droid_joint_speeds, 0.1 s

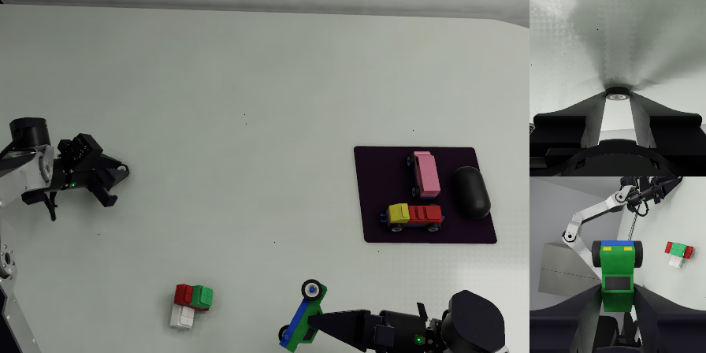R joints 25 57 11 37 -56 -112, 160 -52 209, 14 99 -9, 24 -12 -96, 31. L joints 17 127 76 -15 38 54, 474 319 13, 48 -50 -72, 72 70 -1, 27. Camera 23 16 885, 46 2 -89, 5 -100 1

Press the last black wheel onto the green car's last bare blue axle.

[0.00, 0.00, 0.00, 0.00, 0.00, 0.00, 0.81, -0.25, -0.47, 0.02, -0.40, 0.00, 0.00, 0.84]
